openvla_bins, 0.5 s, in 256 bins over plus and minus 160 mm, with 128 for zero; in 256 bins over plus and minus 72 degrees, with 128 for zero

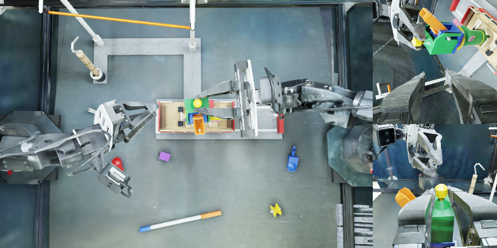R 23 -40 593, -99 10 -6, -10 -99 5, 16. L -67 -26 585, 83 -31 46, -32 41 85, 25. Camera 857, -2 -8 -100

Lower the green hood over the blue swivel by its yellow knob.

128 128 129 130 129 128 0 128 128 128 128 128 128 113
